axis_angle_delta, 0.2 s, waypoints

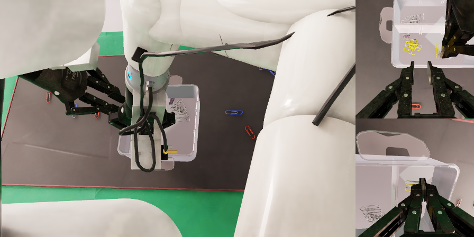R 366 35 20, 2 29 -96, -10 95 28, 0. L 416 66 61, -1 -57 -82, -100 2 0, 21. Camera 4 -205 865, 42 18 -89, 5 -98 -17

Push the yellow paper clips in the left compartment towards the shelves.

right position: 1.8 -0.3 -0.2; rotation: -0.68 -0.31 -0.67 0.4
left position: -0.1 0.1 -0.2; rotation: 0.73 0.66 -0.20 0.2; gripper: 2.0
